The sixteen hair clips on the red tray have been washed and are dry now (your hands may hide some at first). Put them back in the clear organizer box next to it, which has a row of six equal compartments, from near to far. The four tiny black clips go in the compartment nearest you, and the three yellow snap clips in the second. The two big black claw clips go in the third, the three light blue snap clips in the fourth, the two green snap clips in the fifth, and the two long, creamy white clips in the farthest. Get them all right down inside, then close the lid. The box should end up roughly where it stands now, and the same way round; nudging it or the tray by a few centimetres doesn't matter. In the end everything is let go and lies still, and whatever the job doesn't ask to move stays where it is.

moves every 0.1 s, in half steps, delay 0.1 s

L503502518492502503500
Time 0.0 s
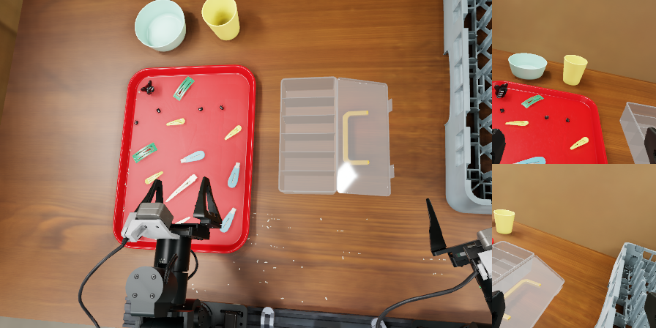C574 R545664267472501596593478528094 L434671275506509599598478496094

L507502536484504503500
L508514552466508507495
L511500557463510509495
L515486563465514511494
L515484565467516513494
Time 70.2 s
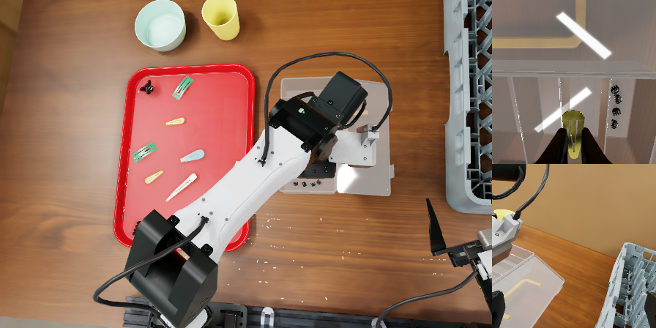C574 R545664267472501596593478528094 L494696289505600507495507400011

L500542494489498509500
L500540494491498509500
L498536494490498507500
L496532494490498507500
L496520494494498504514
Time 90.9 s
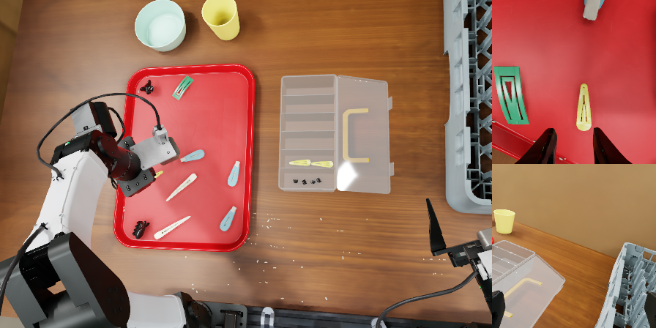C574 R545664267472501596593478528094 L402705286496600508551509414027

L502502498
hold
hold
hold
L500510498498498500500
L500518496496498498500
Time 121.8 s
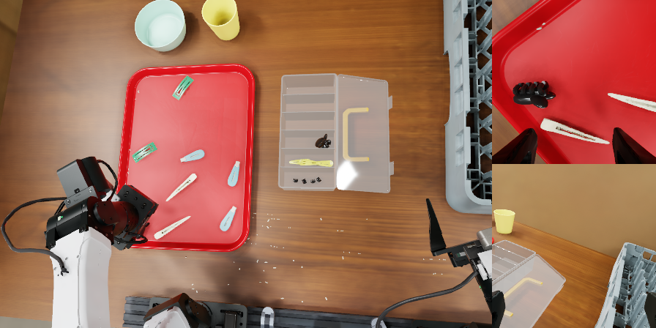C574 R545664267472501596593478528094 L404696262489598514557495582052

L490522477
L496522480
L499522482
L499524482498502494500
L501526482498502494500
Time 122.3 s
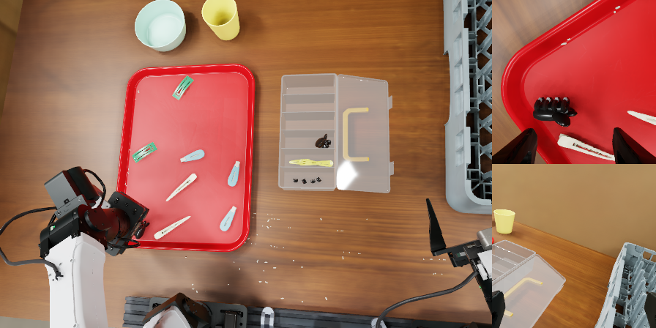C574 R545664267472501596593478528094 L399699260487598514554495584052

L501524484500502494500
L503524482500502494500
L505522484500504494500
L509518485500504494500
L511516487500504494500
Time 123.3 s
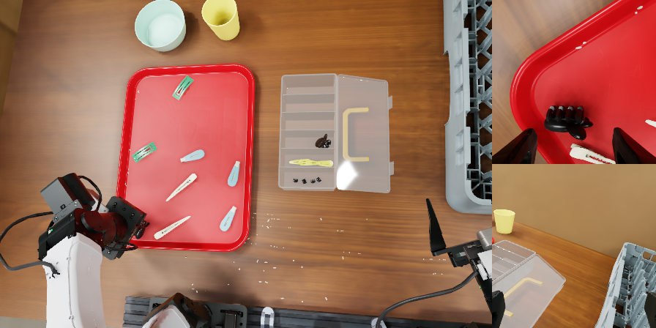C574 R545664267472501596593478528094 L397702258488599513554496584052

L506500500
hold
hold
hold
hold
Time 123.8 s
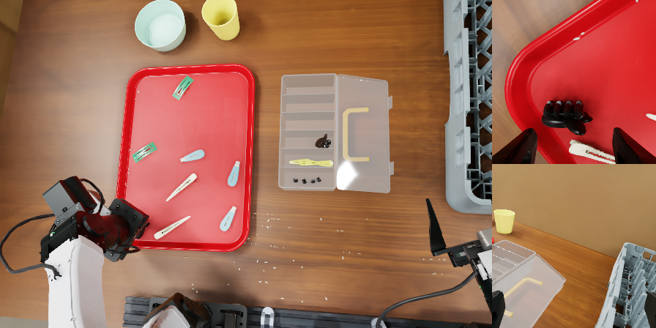C574 R545664267472501596593478528094 L398703257490599514555494583052

hold
hold
L498510498494508498500
L498522498490516495500
L500532496483524493500
L500534498481530491500
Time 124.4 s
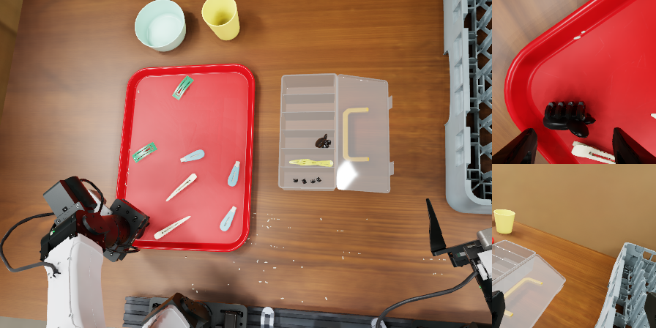C574 R545664267472501596593478528094 L398705257492599511558496581052

L496532502485524491500
L492528507487516493500
L489522513492508495500
L489516515492504495500
L489508513494502496500
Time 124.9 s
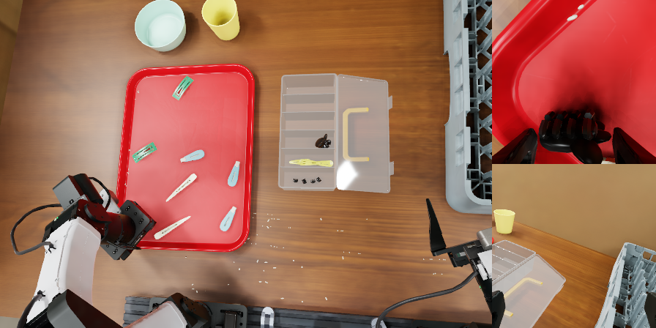C574 R545664267472501596593478528094 L399712255500600501567499574052

L491504511
L493500509498500500495
L492500507498500502495
L492500507498500502494
L492500507498500502494
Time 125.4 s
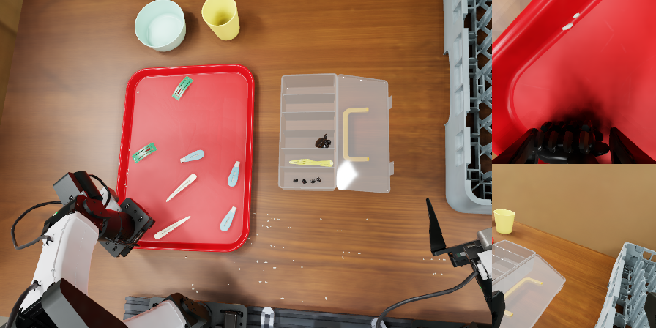C574 R545664267472501596593478528094 L399713256501600500567499574047

L492498507500500502494
L495496508500500502494
L496498506500500502494
L496498504500500500495
L498500500500500500507
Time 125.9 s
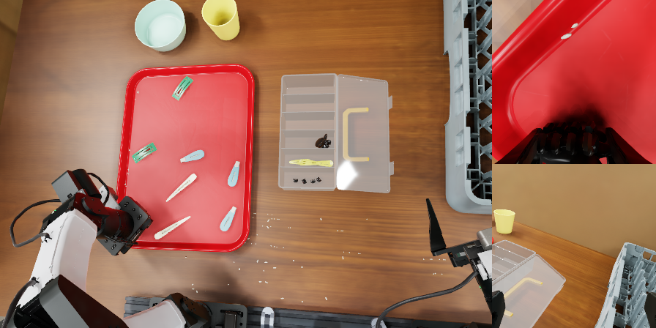C574 R545664267472501596593478528094 L398713257501600500567499574042

L500486500504500504500
L500474500509500507500
L498450500519500515500
L500432498526500520500
L518430499517504515500
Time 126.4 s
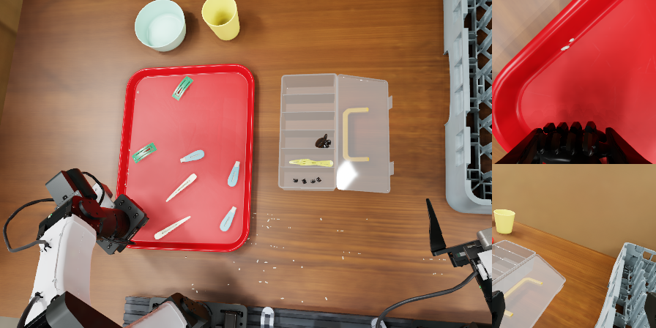C574 R545664267472501596593478528094 L397707259495600508567498574042

L536440501506508506500
L552438518500516500500
L551418538504520502500
L554426550506520504500
L558446552506518502500
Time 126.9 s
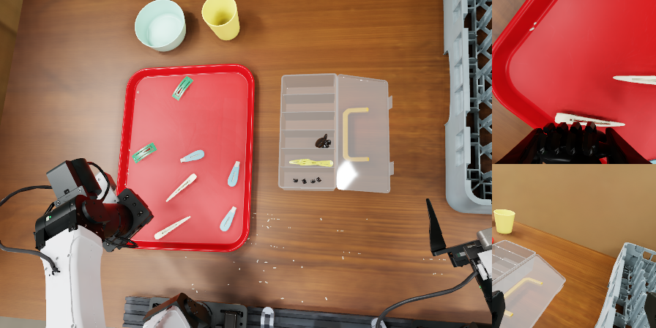C574 R545664267472501596593478528094 L406693262494599511576497565042

L562464545504516500500
L566478543502514500500
L568488543500514500500
L567494541498514500500
L567496541498514500500
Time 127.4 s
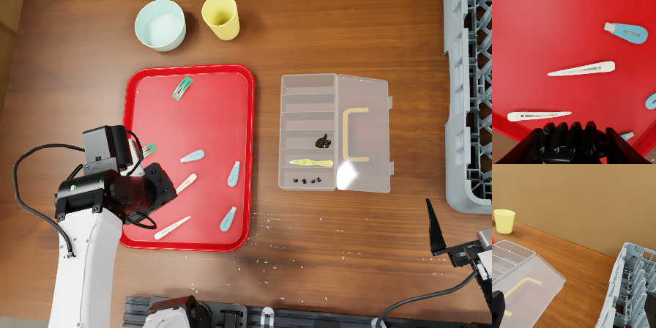C574 R545664267472501596593478528094 L420687272497599515586495550042

L568496543498514500500
L568498543498514500500
L568498543500514500500
L568500543500516500500
L568498545498516500500
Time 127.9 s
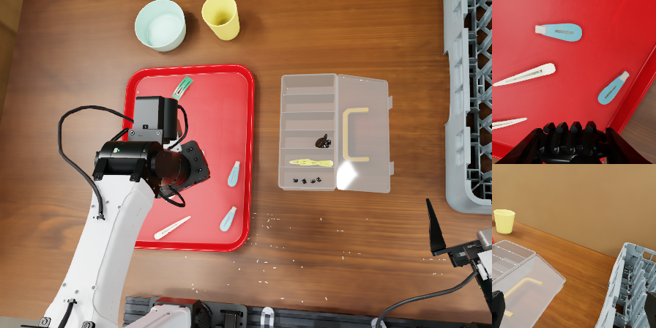C574 R545664267472501596593478528094 L436686282500599513593495536042

L568498547500518500500
L570500545500518500500
L569500541498518498500
L573502538498518498500
L575504536498520498500
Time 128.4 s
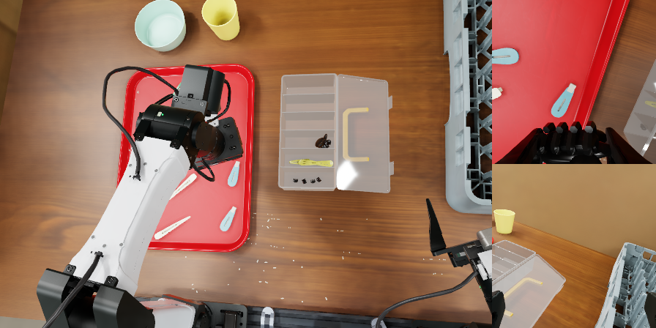C574 R545664267472501596593478528094 L451686292502599513597495522042

L579506530498520498500
L580508524496520498500
L584512518496522498500
L579512514496520498500
L571514506496518498500
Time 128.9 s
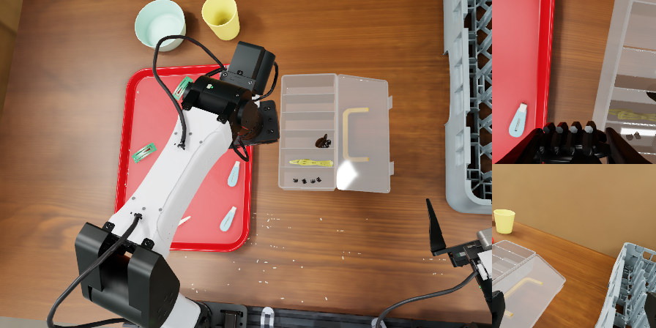C574 R545664267472501596593478528094 L467688300504599512600495507042

L560514499498516498500
L550512496498514498500
L542510495496512498500
L528508496496508498500
L526508496498506498500
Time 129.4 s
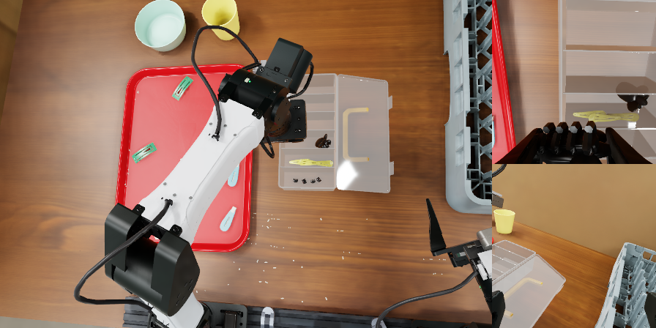C574 R545664267472501596593478528094 L478690300505599511600496498042

L526508494
L526506494
L524508494
L524508496
L524508494
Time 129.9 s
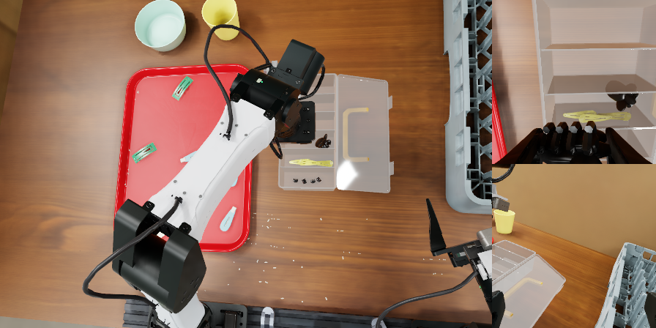C574 R545664267472501596593478528094 L481691300505599511600496494042

L520506496
L514504497
L510504497
L508504497
L508504497
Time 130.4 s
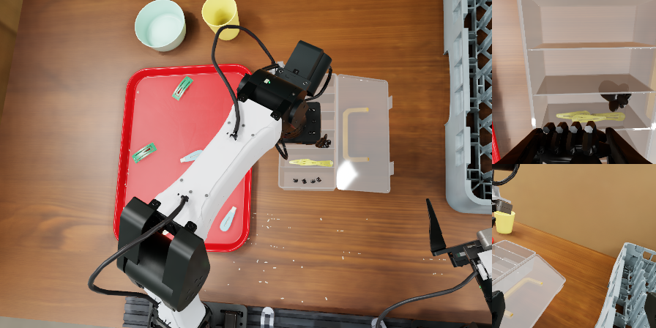C574 R545664267472501596593478528094 L483692299505599510600496494042

L506502498
L504500498
L504500500
hold
hold
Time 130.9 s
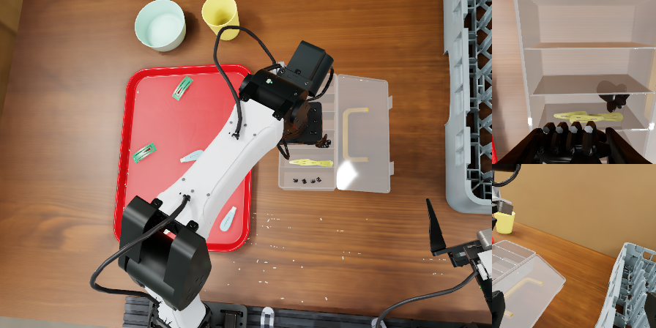C574 R545664267472501596593478528094 L484692299505599510600495495042

hold
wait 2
L500510498496502500500
L500520496494502502500
L500530494492502505500
L498532494492502505500
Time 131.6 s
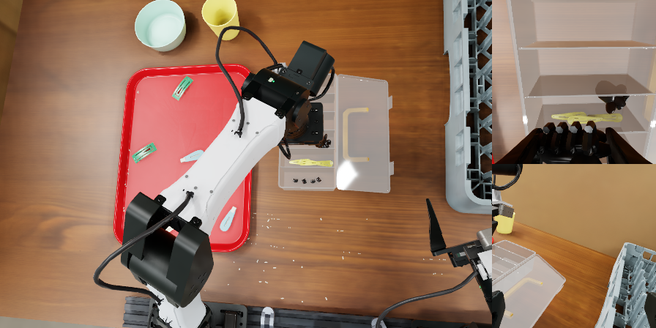C574 R545664267472501596593478528094 L484694299505600508600496495042

L498532494492502505500
L498532494492502505500
L498534496492502505500
L498534496492502505500
L500530498494502504500
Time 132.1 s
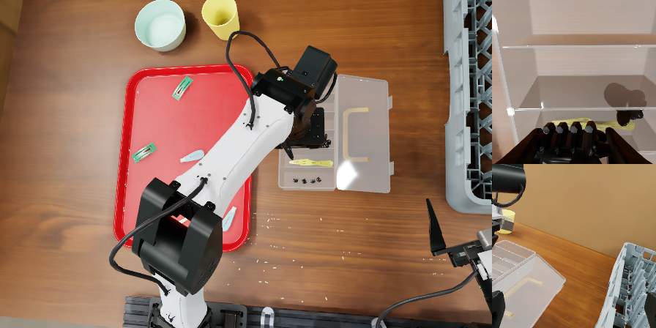C574 R545664267472501596593478528094 L484701298501600502600499495042

L500524500494502504500
L500514502498502502514
L500504502500500500508
hold
hold
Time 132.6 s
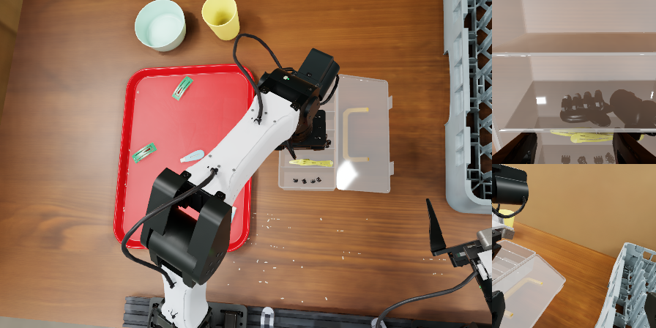C574 R545664267471501596593478528094 L484705298500600499600500495050

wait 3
L498490500502500500500
L500478502506500498500
L500462502510500495500
L500446504513500493500
L500428504517500491500
L500422504517500491500
L487424491513504493500
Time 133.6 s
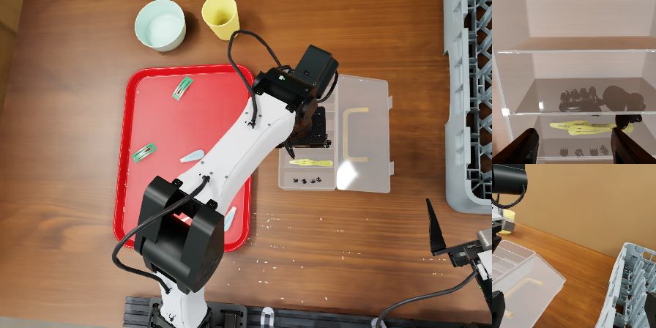C574 R545664267471501596593478528094 L485698299503600505600497495050

L476426480508508497500
L455442459506516502495
L440460447506522502495
L442478452504520504500
L436494457504522504494
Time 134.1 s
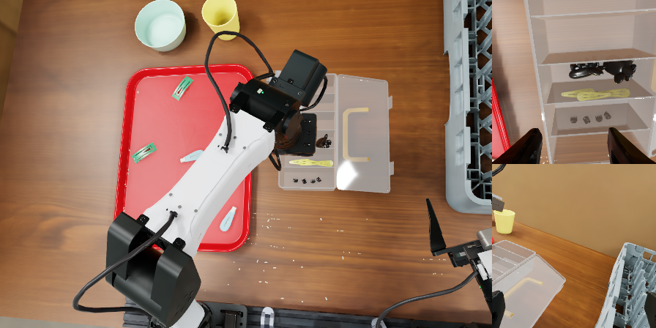C574 R545664267471501596593478528094 L480689293505600508599496489046

L430508453504524506495
L423512444502526506500
L423512444504526506494
L425514444506528506495
L425518444506528506500
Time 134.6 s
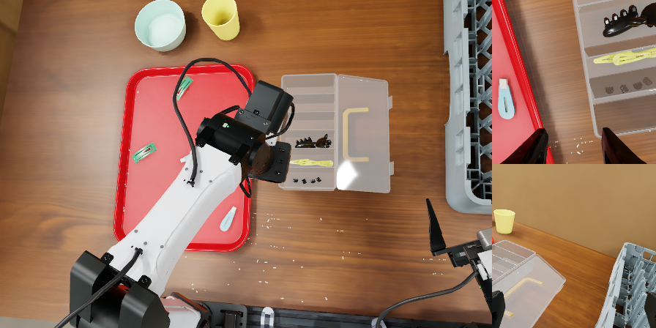C574 R545664267471501596593478528094 L467692282505599509597497475036

L425524444506528506495
L427530443504528506495
L434532447505528508500
L442532454505526508500
L451532462504524506500
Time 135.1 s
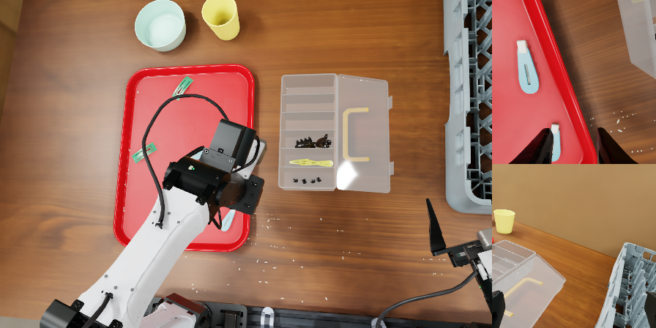C574 R545664267471501596593478528094 L456697273505599511593500463031

L457528467502520506500
L464524471500518506500
L472516480500512504500
L475516482502510504500
L477516484502508504500
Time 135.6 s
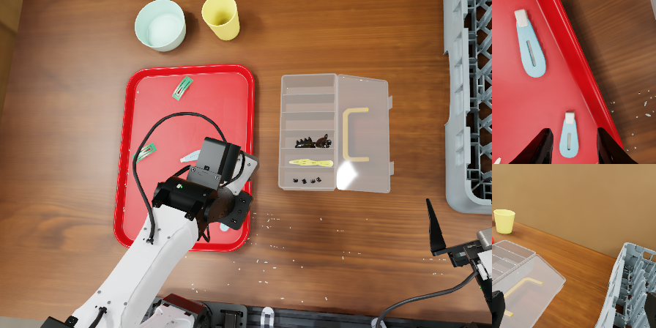C574 R545664267471501596593478528094 L451702268504599512589501454031

L476516480500506504500
L478514482
L478514482
L478516482502504502500
L481512483
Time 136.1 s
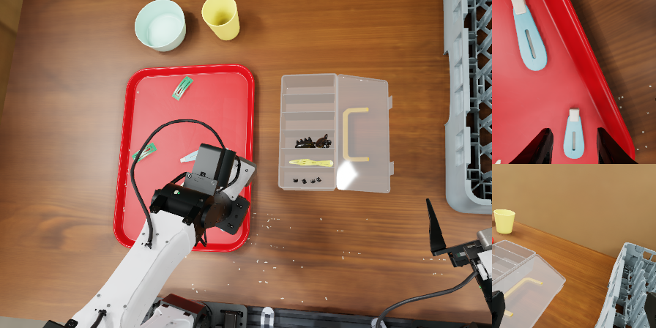C574 R545664267471501596593478528094 L448704267504599512588502453031

L483508485
L487506489
L489504491
L489504489
L489504489
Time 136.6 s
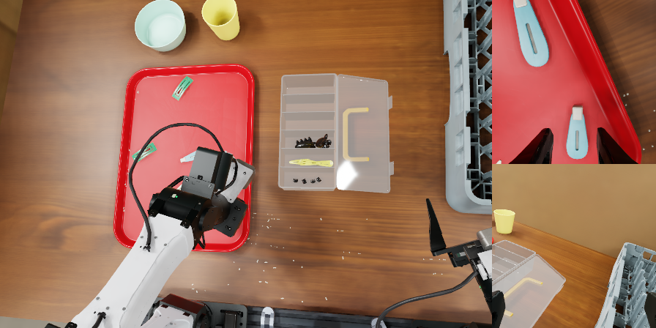C574 R545664267471501596593478528094 L447705266504599513588502452031

L491504493
L494502496
hold
hold
hold
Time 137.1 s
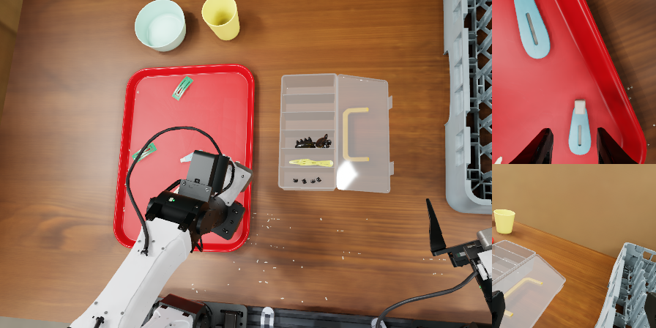C574 R545664267471501596593478528094 L446706265504599512587503451031

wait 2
L500510498496500502500
L500518496492500503500
L499528492488500503500
L499534488486500505500
L499528488488500505500
L501524492488500505500
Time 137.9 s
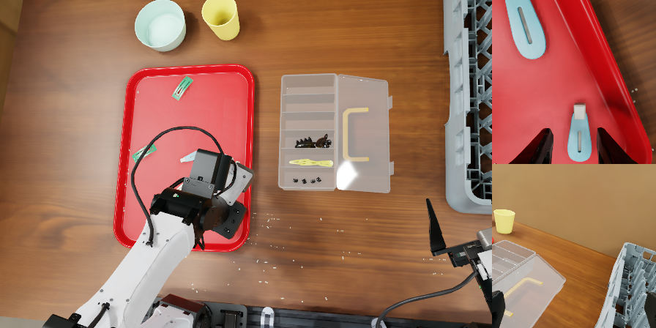C574 R545664267471501596593478528094 L446709264503600509587502451031

L502522494488500503500
L502524496488500503500
L504518500492500503500
L504516502492500503500
L504516504490500503500
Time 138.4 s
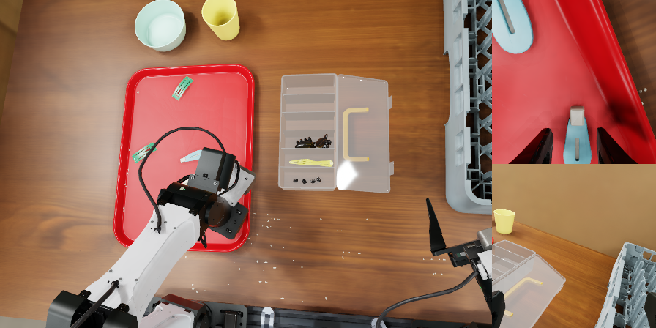C574 R545664267471501596593478528094 L446713263501600503587500451031

L504514506492500503500
L507506510
L505506510
L505506508
L505506508
L505506508
L507506508
L505506508
L505506508
L507506508
L505506508
L505506508
L507506508
L505506508
L505504510
L507502510
L507502510498500500495
L507502510498500500495
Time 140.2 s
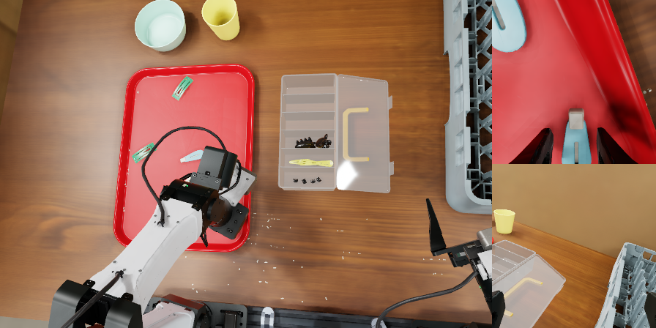C574 R545664267471501596593478528094 L446714262500600500587500451030

L505502510498500502494
L505502510498500502494
L505502510498500502494
L501502508498500502494
L501502508500500502494
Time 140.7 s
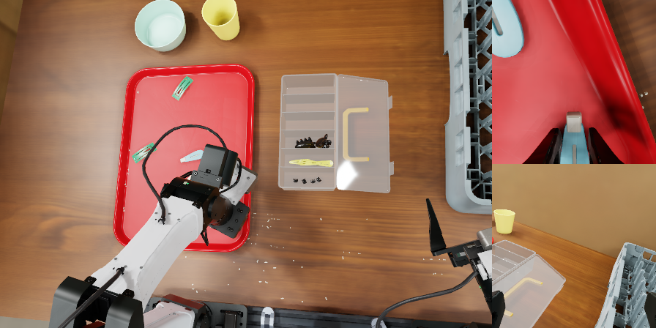C574 R545664267471501596593478528094 L446714263501600499587498451018

L500502506500500502494
L500502504500500502494
L498502502500500502495
L498502502500500502495
L498490502506500502507
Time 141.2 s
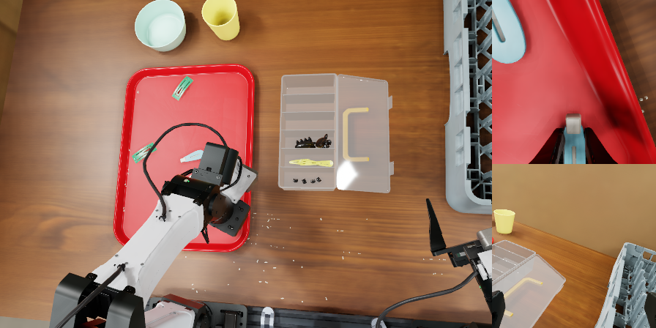C574 R545664267471501596593478528094 L446714263501600499587498451016

L498476502512500499500
L498452502524500496500
L500432500533500491500
L506424502523508492500
L512428503508514495500
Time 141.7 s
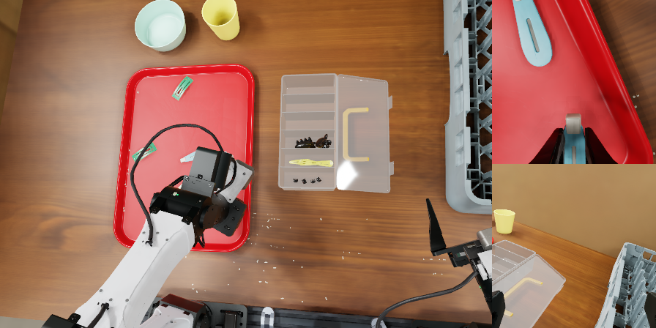C574 R545664267471501596593478528094 L446706266503599513587504451016

L524424524500528500500
L536410549506540498500
L545424563504546498500
L549444562502548500500
L542464549500540500500
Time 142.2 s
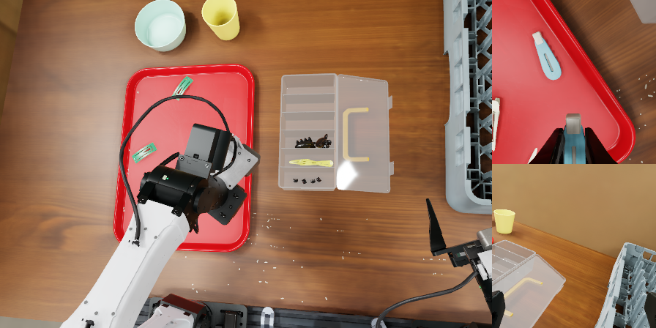C574 R545664267471501596593478528094 L450692273503599513577505437016

L542474547500540500500
L544478555500542500500
L542482549500536498500
L544486551498538498500
L548488554498540498500
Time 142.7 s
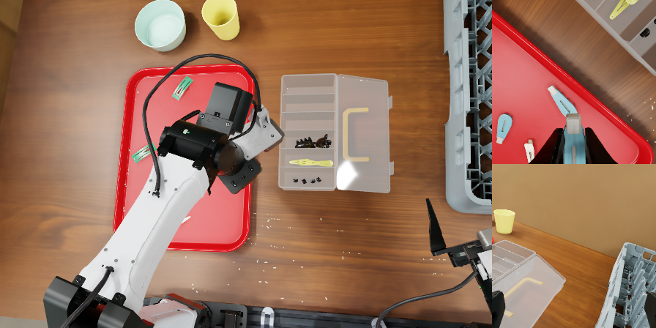C574 R545664267471501596593478528094 L458688285503599511561507421016

L546490551500538498500
L548492546500540498500
L552490552500542498500
L550490546500536498500
L555494542498538498500
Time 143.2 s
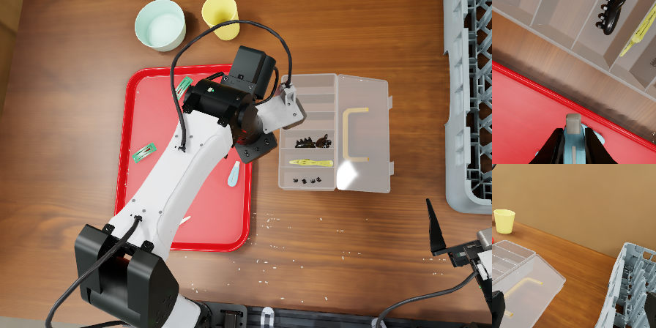C574 R545664267471501596593478528094 L466689298503599510542508410016

L563494541498540498500
L559494538500536498500
L564500527500538498500
L572502522500540498500
L568502519500536498500
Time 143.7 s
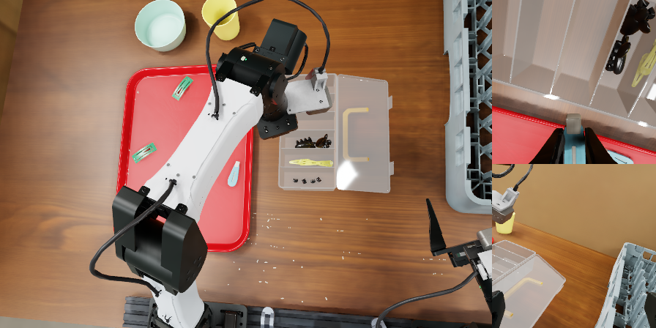C574 R545664267471501596593478528094 L477690307503600509522508403016

L563504507498532500500
L554502500498528500500
L552502498500526498500
L544502495500522498500
L530498494498516498500
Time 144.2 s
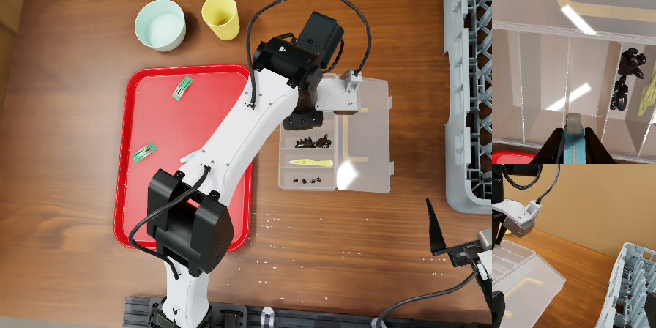C574 R545664267471501596593478528094 L489693310504600508502508400016

L524496496498512498500
L524496496498508498500
L526498494498508498500
L525498492498508498500
L525498492498506498500
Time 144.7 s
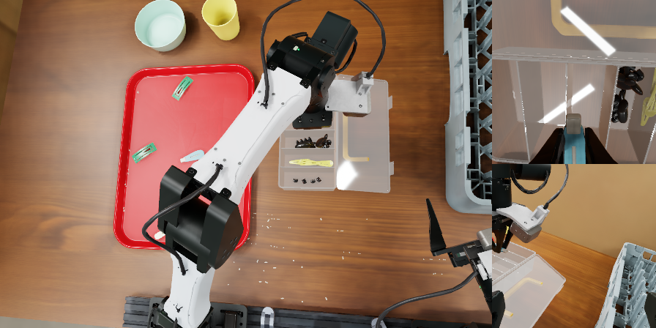C574 R545664267471501596593478528094 L492693310504600508498508400016

L523498492498506498500
L519498492
L513496493
L510494493
L508494493
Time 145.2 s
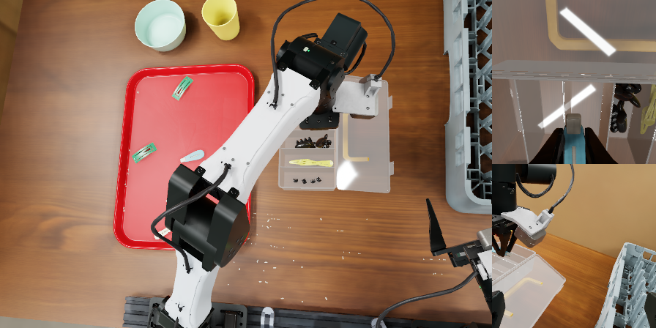C574 R545664267471501596593478528094 L495694310504600508496508400016

L508494493
L506494494
L508494495
L506496496
L506498498
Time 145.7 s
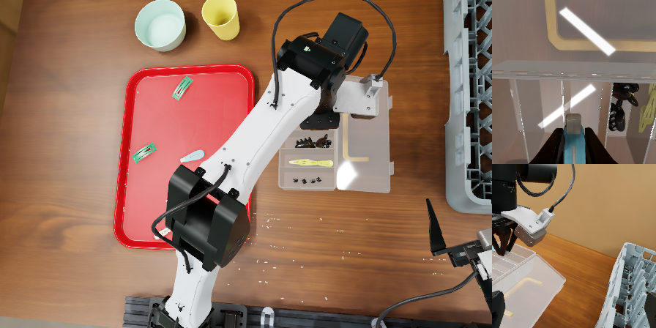C574 R545664267471501596593478528094 L495693309503600508496508400016

L504500496
L504500498
hold
hold
hold
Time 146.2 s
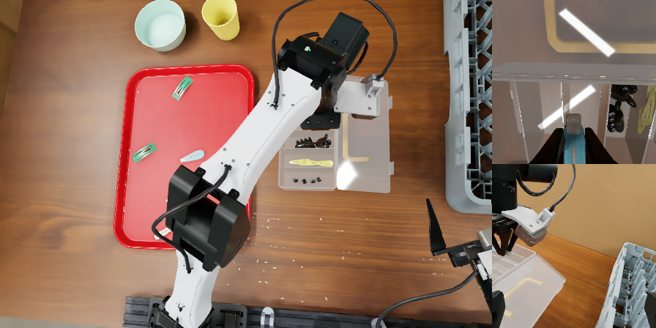C574 R545664267471501596593478528094 L496693309504600507496507400016

hold
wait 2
L498512498498500502500
L498522496496500504500
L498532494494500504500
L498538494492500507500
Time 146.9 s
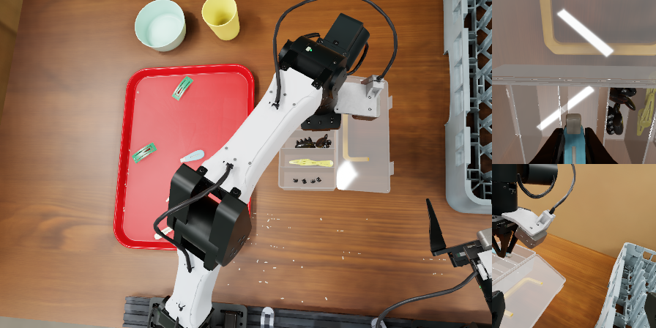C574 R545664267471501596593478528094 L496695309504600506495506400016

L496538494492500507500
L496540496492500507500
L496532496494500504500
L496526498496500504500
L498514500498500502514
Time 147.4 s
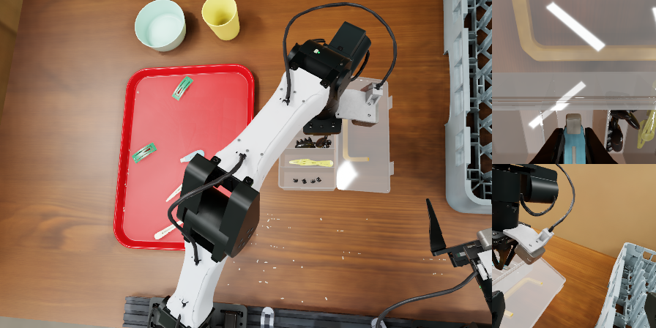C574 R545664267471501596593478528094 L495702308500600500495500400016

L498508500498500502505
L498504502
hold
hold
hold
